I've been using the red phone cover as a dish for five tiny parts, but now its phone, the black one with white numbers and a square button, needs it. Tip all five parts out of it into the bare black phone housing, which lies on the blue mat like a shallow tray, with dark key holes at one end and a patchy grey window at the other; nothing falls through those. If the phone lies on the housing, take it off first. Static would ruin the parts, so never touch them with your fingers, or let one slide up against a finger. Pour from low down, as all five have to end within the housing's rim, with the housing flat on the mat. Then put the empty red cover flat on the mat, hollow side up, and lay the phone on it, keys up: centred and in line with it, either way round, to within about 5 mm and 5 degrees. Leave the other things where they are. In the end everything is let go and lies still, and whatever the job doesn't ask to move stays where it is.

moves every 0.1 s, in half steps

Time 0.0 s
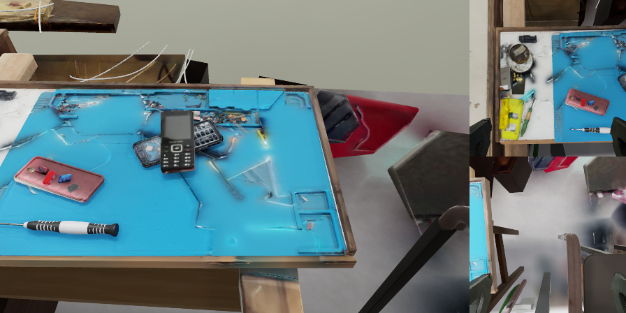C548 R585534333501589545600503493090 L407532342503588547600498498090

R475514505 L504512501500510502500
R447526510500498500500 L508526500500522502500
R425536516500496500500 L510536500500532502500
R448514514 L510520502502526500500
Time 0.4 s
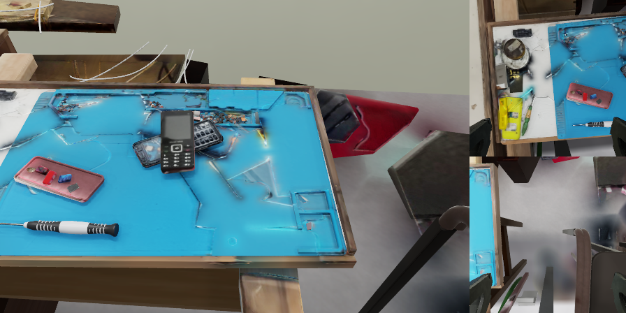C548 R577540334498591541600503498090 L407537341505590543600499491090

R455508520509506498500 L512512502506530501500
R451512523511508498500 L516514503508534502500
R434522524509506498500 L516526501506538501500
R428526524508504500500 L518528502506542501500
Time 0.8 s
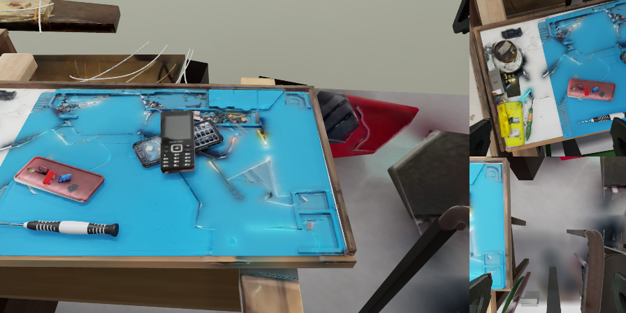C548 R567545335498592540600502501090 L408542341510591541598499478090

R431524527510508500500 L518526504506542501500
R433526529510508500500 L520524504508544502500
R431530531508508500495 L520526504506544501500
R430532533506508499495 L518528504506544501500
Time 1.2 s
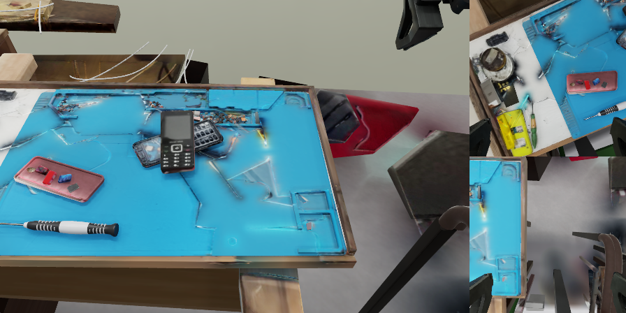C548 R555550337497591540600502503088 L410547341517591538592500460090

R430534535506508499500 L518530504504542499500
R428534533506508501500 L518534504504542499495
R426534532508508502500 L519538506502544498495
R427532530508508502500 L519538506502544498500
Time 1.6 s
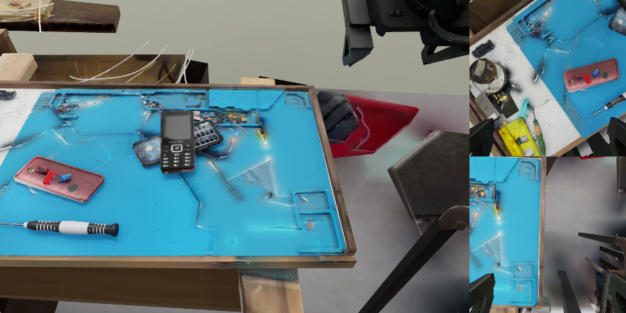C548 R541558340497592539600501505086 L412554340523591534581501441085

R424534532508506502500 L520536504502544498500
R424534532506506501500 L520536502502544498500
R424534532506506501500 L520536502500542498500
R422530531508506502495 L520538502500542498500
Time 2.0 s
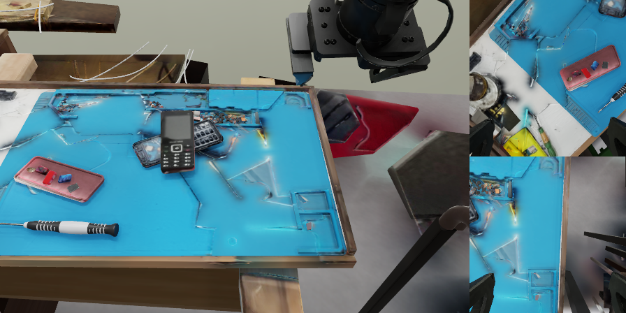C548 R529567342498593537600499506085 L413560340528592528568502427085

R418522535510504502495 L522538500500544498500
R415514538511504504500 L523538498501544496500
R413514540511504504500 L523536498501544496500
R415518538511504504500 L525538497499544496500
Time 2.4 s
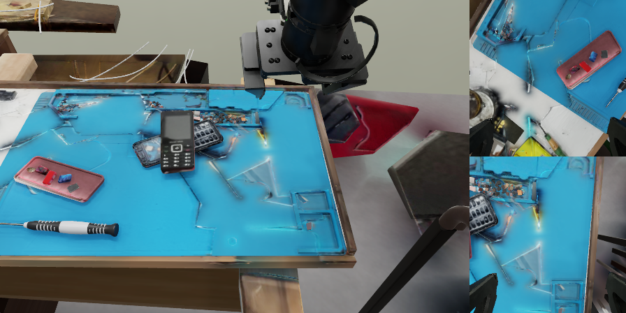C548 R517573345498593537600499508081 L414566341531593521553502415085

R415520536509504504500 L527538497499544496500
R415522536509504504500 L527540495499544496500
R413522536509504504500 L527540495499544496500
R414522534509502504500 L526538493499544496500
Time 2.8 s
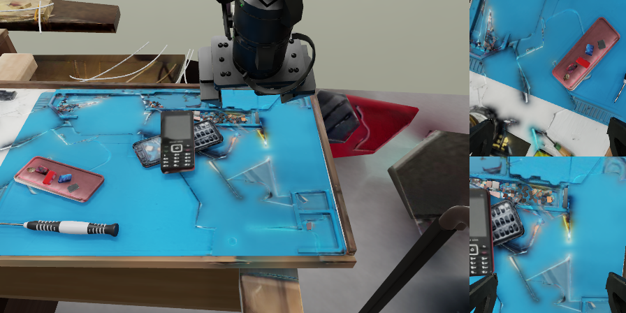C548 R506579348498593537600499509081 L415572341533593516538502407085

R412524531507502504500 L526538493499544496500
R413524529508502502500 L526538493497544495500
R415526530508502502500 L524540491497542495500
R415528526506502501500 L524542491496542497500
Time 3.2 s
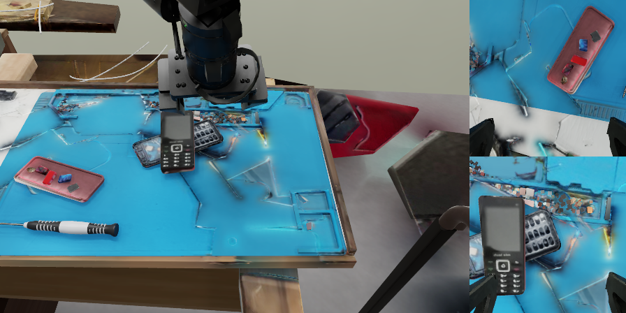C548 R491586351497593537599499511081 L418579341535593507516502401085

R420528525 L523540488496542497500
R426526524504502501500 L520536490495538497500
R448520516 L515528489495530497500
R474510507 L515532487494534499500
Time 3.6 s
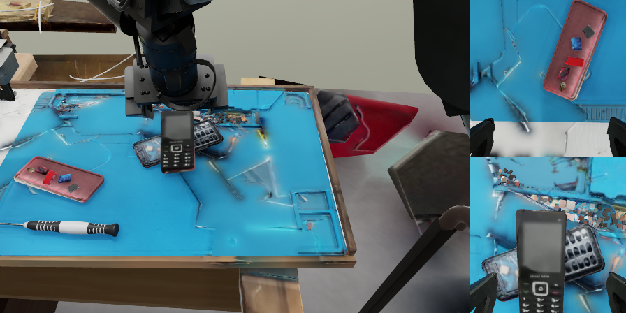C548 R479591354495593537599501512081 L420584341536593501500501400085

R493502503 L517536487494536501500
R497496504 L517540485494538501500
R497494504 L511530484494528501500
R495494505 L509524485494524499500
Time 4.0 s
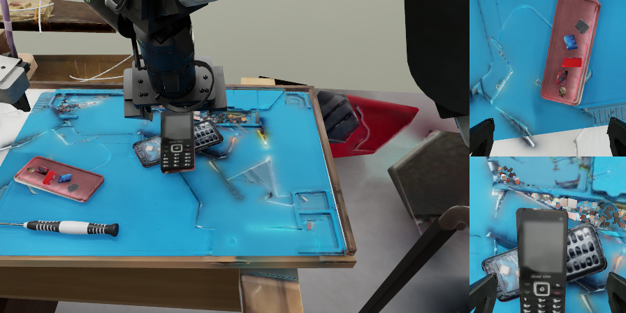C548 R479591354495593537599501511081 L421589341534594496484501401085

R495496505 L509520485494522499500
R495498503 L509524484492522500500
L509522484492522500500
R502504498 L509522484492520500500
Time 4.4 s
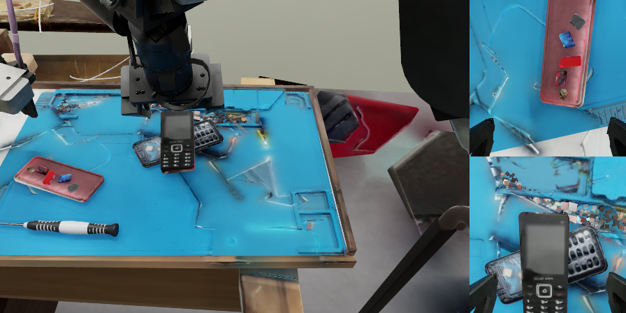C548 R479590355496592538599500510081 L422592341532594493475501403085

L509522484490520498500
L509518484490516498500
L507510483490512498500
L507504485492508498500
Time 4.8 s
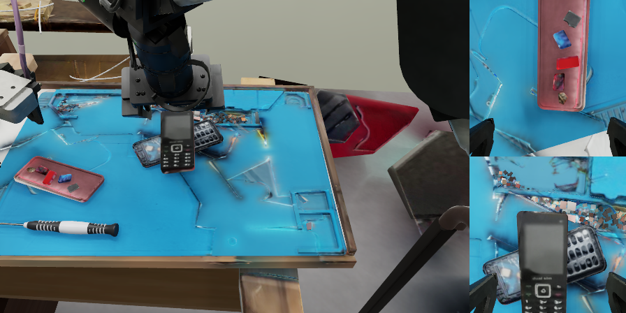C548 R479590355497592538599499510081 L422594341532594490469500405085

L505500485492504498500
L505500485492504498500
L505500485492502498500
L505500485492502498500
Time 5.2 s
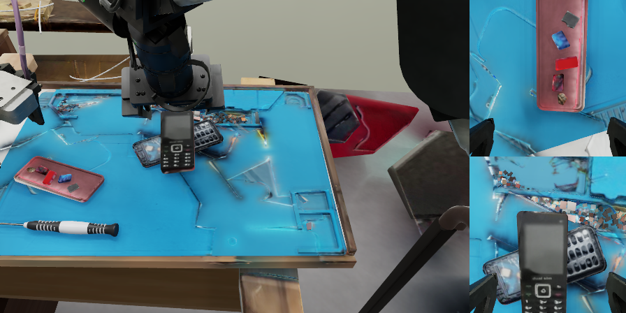C548 R479590355497592538599499510081 L422594341531594489468500405085

L505500487492502498500
L502500490
L501498494
L502496500
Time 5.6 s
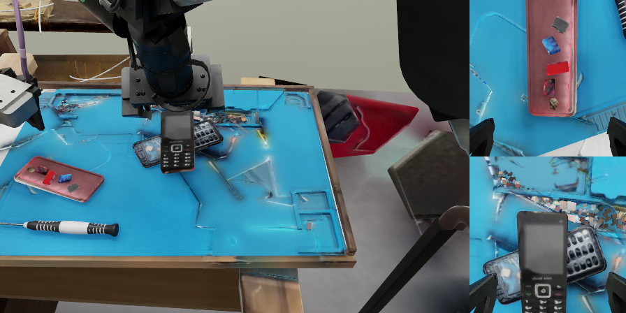C548 R479590355497592538599499510081 L423595339532594485467497406085

L501496504
L501498506
L501498504
hold
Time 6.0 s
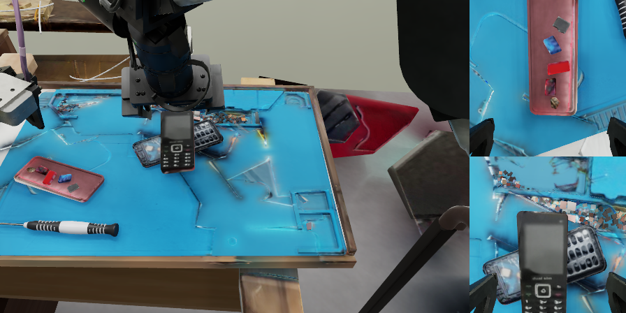C548 R479590355497592539599499510081 L423594339532594486467497406085

hold
R493520493 L506518501
R488536487 L512534500
R487544485 L514540501
R490554480 L511542496
R492552480500498498500 L509538498
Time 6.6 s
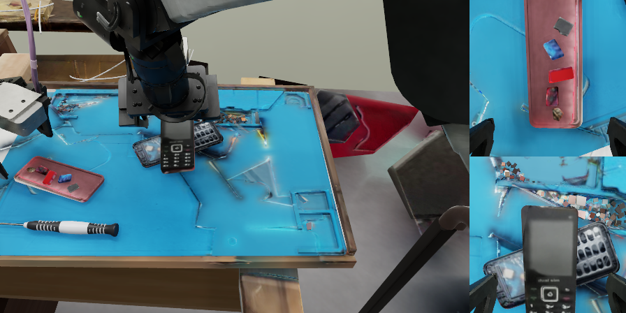C548 R477594354496592539599500511081 L424598339531594485465496406085

R495546485 L506534499
R496538489 L506530499
R495528493 L504522499
R501526496 L501520494
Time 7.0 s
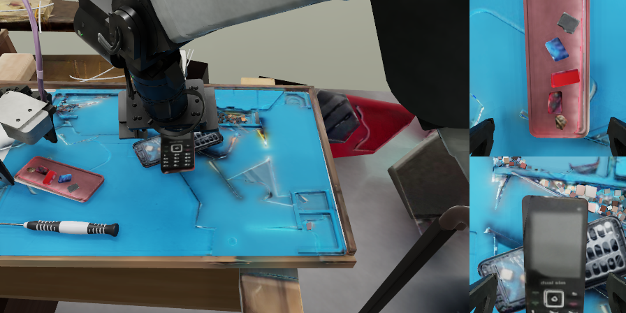C548 R476598352495592539599500512081 L425602339531594486465497406085

R505528495 L500520490
R511532494 L498522487
R513534496 L496522487500494498500
R511528498 L496518491
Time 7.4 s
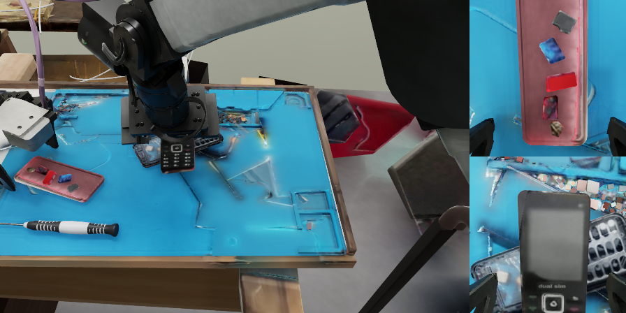C548 R477601352495592539599500511081 L425604337531594485465497406085

R508520500 L500514492
R509518498 L498508498
R509518496 L498508498
R511518496 L499508496
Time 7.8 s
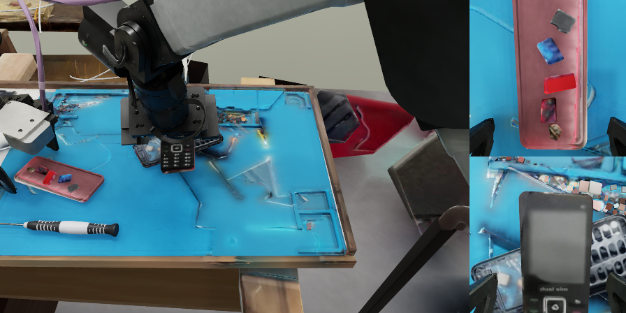C548 R476601352495592540599501511081 L425605337531594486465498406085

R511516496 L499506494
R509514498 L499506496
R504508499
R502504500
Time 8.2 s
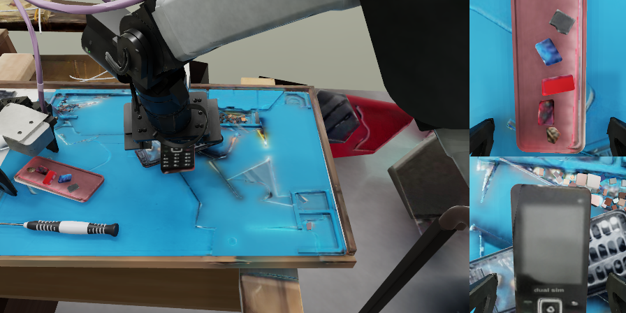C548 R477603352496592539599500511081 L425605337533593486466498406085

hold
hold
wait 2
R500500500498502500494 L498502498500500502494
R500498500498502500494 L498502498500500502494
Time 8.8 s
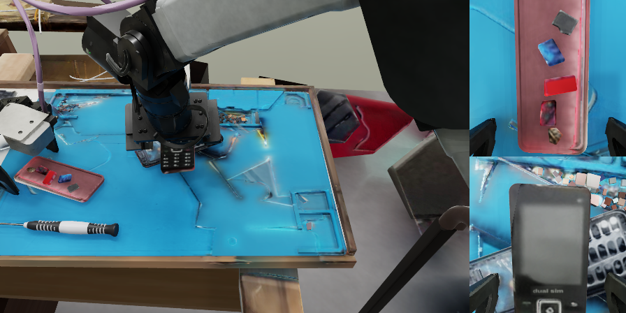C548 R478603352496592539599499511077 L425606337534593487467499406081

R500498500498502500488 L498502498499500504488
R500496500500500500488 L497500493497500504488
R498494500500500500488 L496500491495500503488
R498494502500500502488 L494500491495502503488
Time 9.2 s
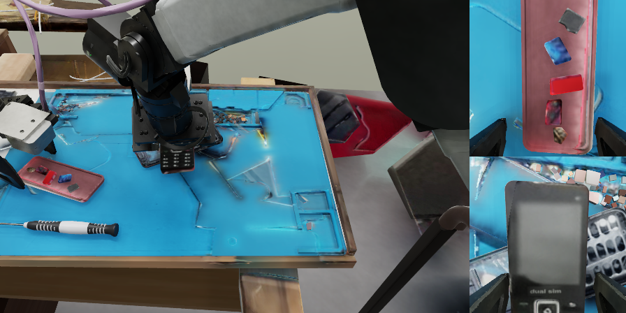C548 R478604351497592539599499511061 L425606338534594489468500405064

R498494502500502502488 L496500489495502503488
R498494502500502502488 L498500489495502503488
R496494501500500502488 L498500489495502503488
R496496501502500502488 L498500489496502501488
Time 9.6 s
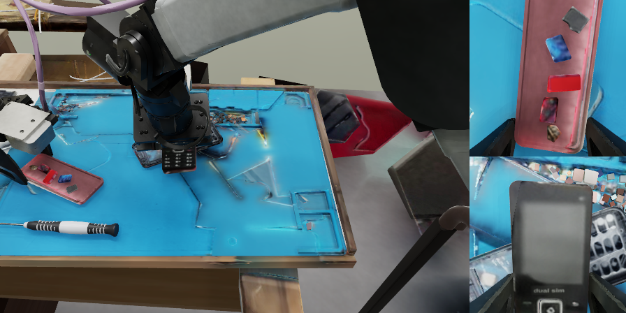C548 R478604351497592538599498511052 L425606338533594489468500405052

R496496501502500502494 L496500489496502501488
R496496501502500502494 L498500489496502501494
R495496503502500502494 L500500490496502501494
R500462502502498502504 L502464480496500501494
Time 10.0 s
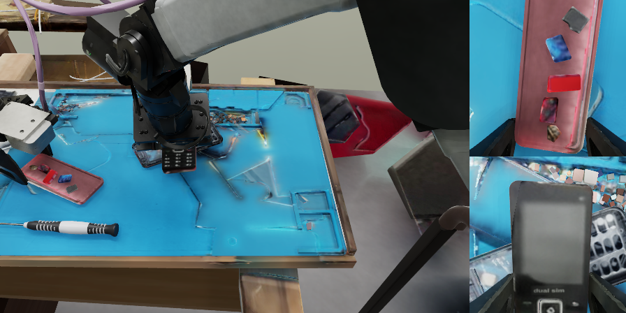C548 R478604351497592538599498511052 L425606338533594489468500405051

R502426502502494502500 L506430471496498501504
R516420499502482502500 L513436474496488499500
R529420498502470502500 L523456496505478497500
R548434495502458502500 L531484516507468495500
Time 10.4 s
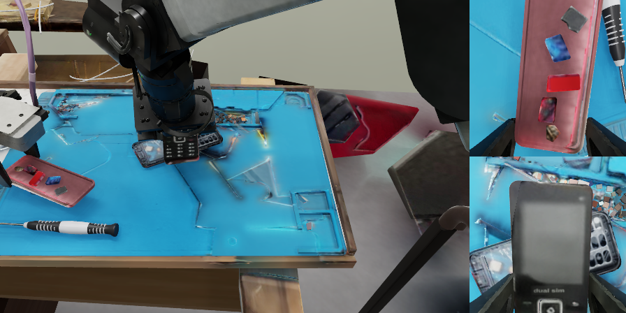C548 R479598351495592538599499515052 L425599332530594484471493405051

R558458497502448502500 L535498529507462493500
R556474495502442502500 L536494544514458493500
R550478496503436505500 L538488554520456492500
R542470496505432507500 L538486553522460490500
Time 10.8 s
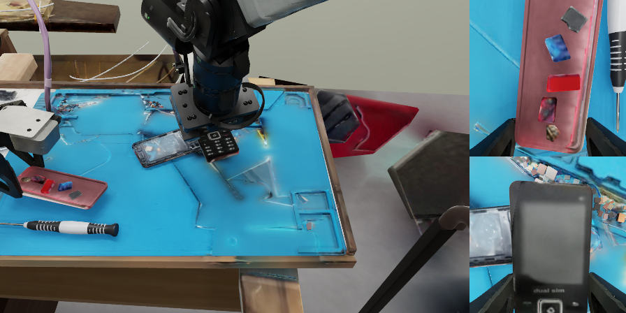C548 R492596350489594532592498539052 L428601329529594484490486401051

R537464497506430509500 L539486551522466490500
R535464499508430510500 L532502543523474488500
R536470495506430509500 L528518534523482486500
R538476491506430509500 L523514537523490486500
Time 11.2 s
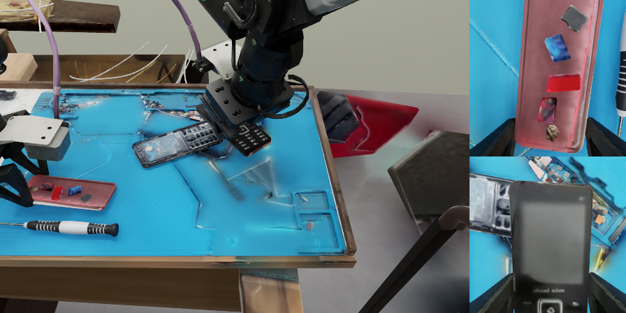C548 R500594350480594528580499560052 L429604327529595487501486401052

R541480488504428509500 L523502547523494486500
R539480487506432509500 L523498547521496488500
R531482486506436509500 L523498547521496488500
R522482482504444509500 L523498547521498488500
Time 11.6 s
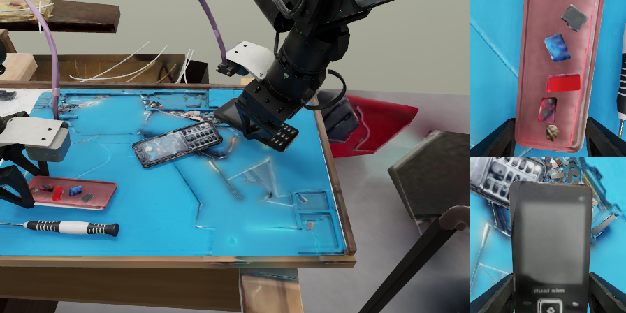C548 R509594351471594521560500580052 L430605327530595488502487401052

R508484479504458509500 L521498547521498488500
R507486477502464509500 L522498545521498488500
R509488477501468506500 L522498545521498488500
R512486480501470506500 L522498545521498488500
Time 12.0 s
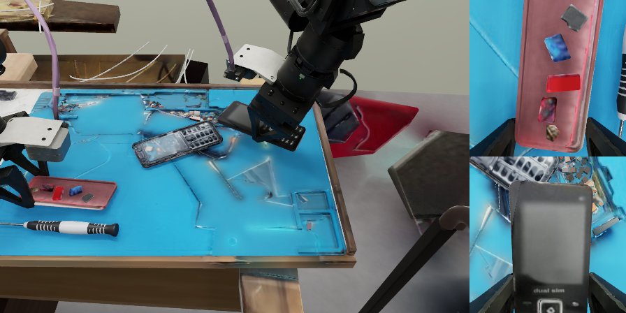C548 R511594350468593518548500587052 L430605327530595488503487401052

R514488480501472506500 L522498545521498488500
R512488480498472508500 L522498545521498488500
R513490478498474508500 L522498545521498488500
R509490477498476508500 L522498545521498488500
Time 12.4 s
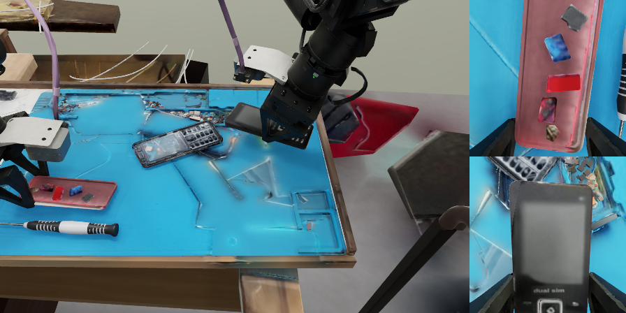C548 R514594351467593515540500592052 L430605327530595489503487401052

R502490478498482508500 L522498545521498488500
R498490477498486508500 L522498545521498488500
R496490477496490507500 L522498545519498487500
R496490479496492507500 L522498545519498487500
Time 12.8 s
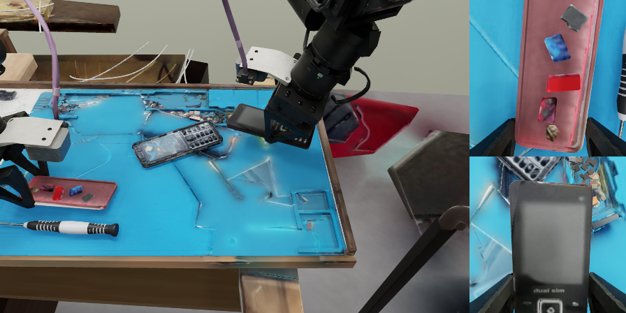C548 R515594350466593514536500593052 L430605327530595489503487401052

R498488479496492507500 L522498545521498488500
R497488483499494506500 L521498547521498488500
R498488489499496504500 L521498547521500488500
R497492495 L522498545521500488500
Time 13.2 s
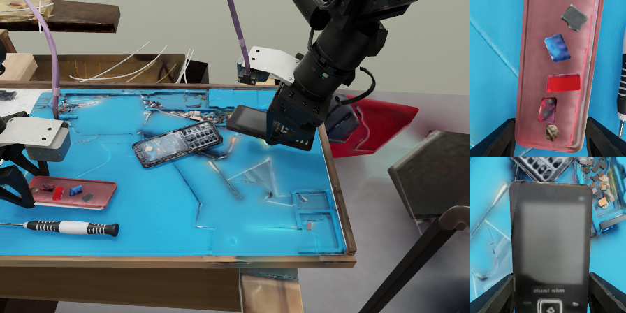C548 R515593348463592512533501594052 L430605327530595489503487401052

L522498545521500488500
L522498545521498488500
L522498545521498488500
L522498545521500488500
L522498545519500487500
R500500500 L500500500500500500500
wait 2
L501500504
L502482511
L501464516502498498500
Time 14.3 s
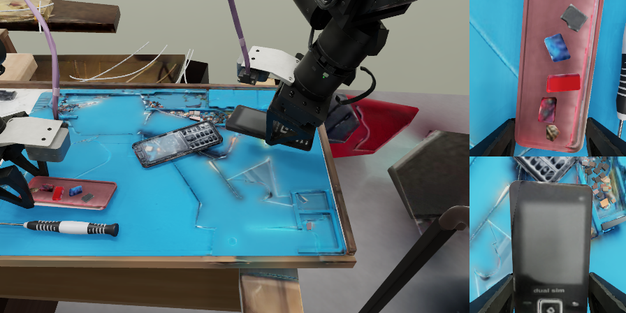C548 R514593348462592511533502594052 L430605327530595488503487401052

L506460524507498495500
L512460543518496491500
L516466552524496491500
L520468555527496489500
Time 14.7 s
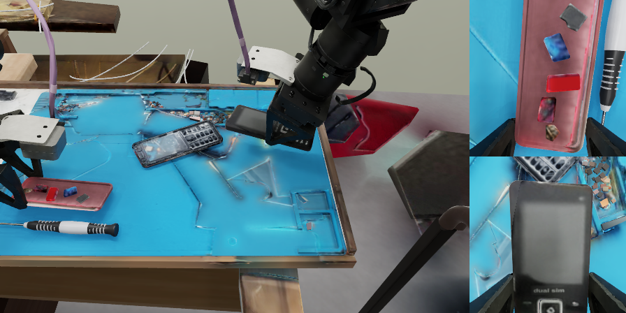C548 R514593348462592511533502594052 L429602325528595485503483401052

L523470558527496487500
L526472562529496485500
L530472565532496484500
L528472563530498484500
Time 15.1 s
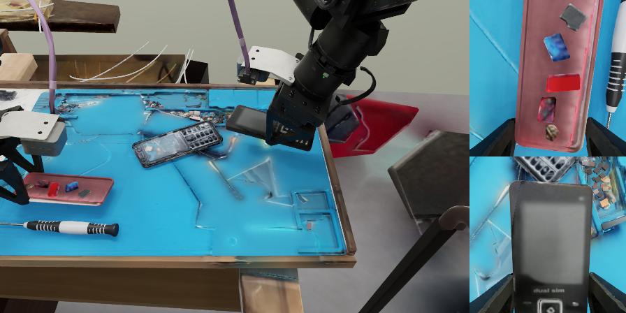C548 R514593348462592511533502594052 L429602327529595488505486401052

L528472556528498483500
L525474550524498484500
L525476548524498484500
L523476547523498486500
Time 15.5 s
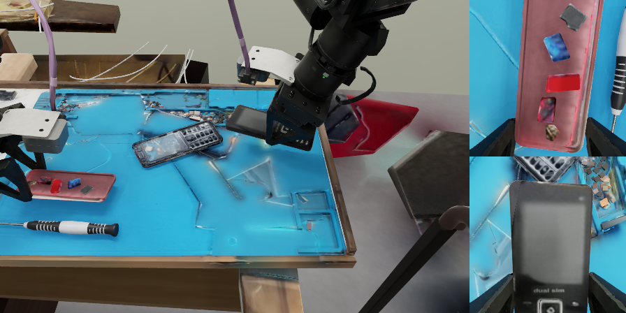C548 R515593348463592511533502594052 L430602328530595490505488401052

L523476547523498486500
L520478541519500487500
L514484531514500491500
L510490522509500496500
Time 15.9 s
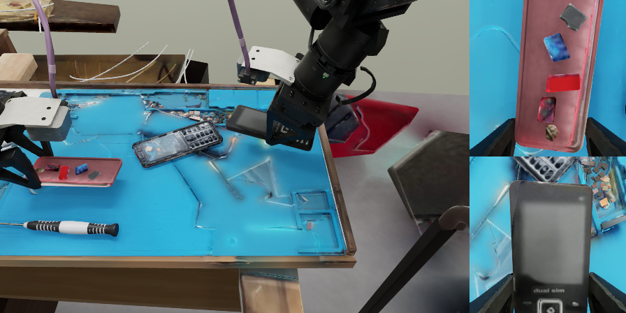C548 R515593348463592511533502594052 L432600332534594497505495400051

L503494515
L501496506
hold
hold
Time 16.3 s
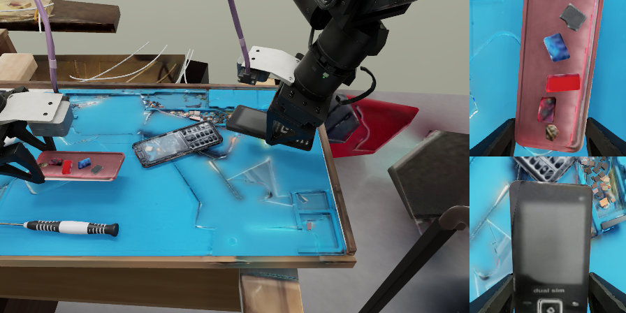C548 R515593348463592511533502594052 L433599334535594500505498400051

hold
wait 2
L496508499497494504500
L494514499495488507500
L494522499494486509500
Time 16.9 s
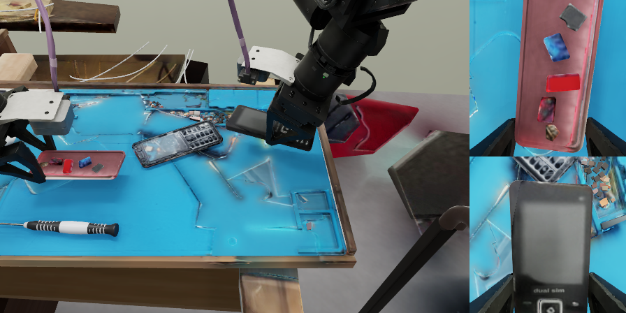C548 R515593348463592511533502594052 L433599334535594500508497400051

L492528498496486511500
L489528496496488511500
L488534489494490509500
L489538485492494509500
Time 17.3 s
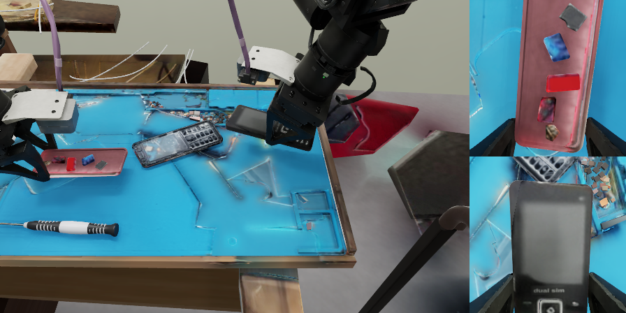C548 R515593348463592511533502594052 L433600336533594503513498401051

L489540484493496507500
L491538484493498507500
L491534484493498507500
L491528486493498507500
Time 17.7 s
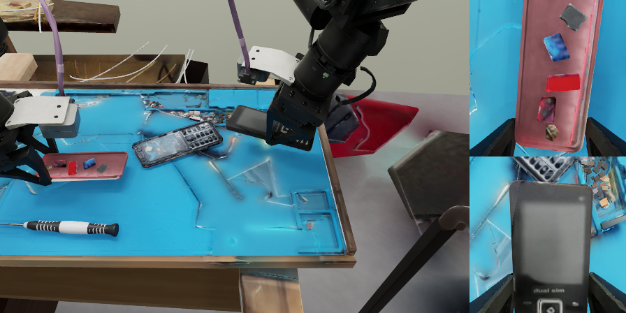C548 R515593348463592511533502594052 L433602335533595503514499401051

L491526484493498507500
L491526482493500507500
L491526482493500507500
L493522484493500505500
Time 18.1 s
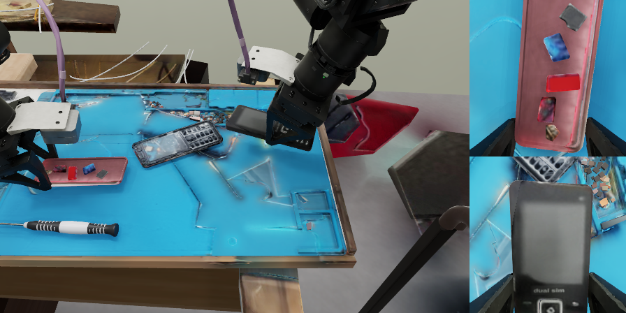C548 R515593348463592511533502594052 L432604334531595501515497401051

L495512493
L496504497
hold
hold
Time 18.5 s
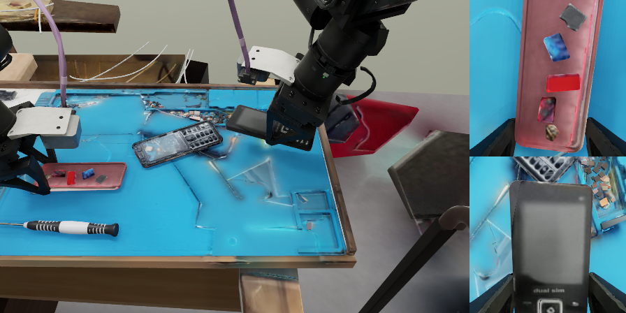C548 R515593348463592511533502594052 L432605333530595501515496401051

hold
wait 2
L500498500500500500530
L500498500500500500530
L500500500500500500519
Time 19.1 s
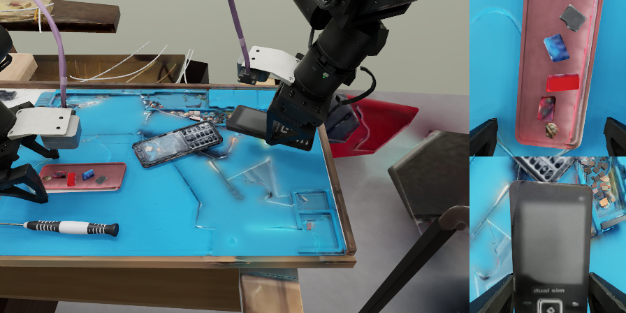C548 R515593348463592511533502594052 L432605333530595500515496401080

hold
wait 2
L500474500500500492500
L500450502501502484500
L504452503504504470500
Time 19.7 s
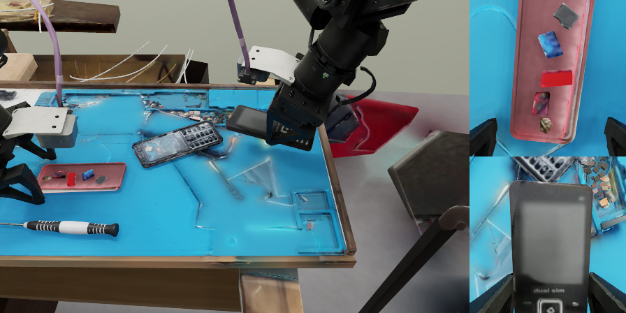C548 R515593348463592511533502594052 L431604332531595499515494401081

L509462508508508459500
L514478503510512451500
L520486500509514445500
L523490496508516440500
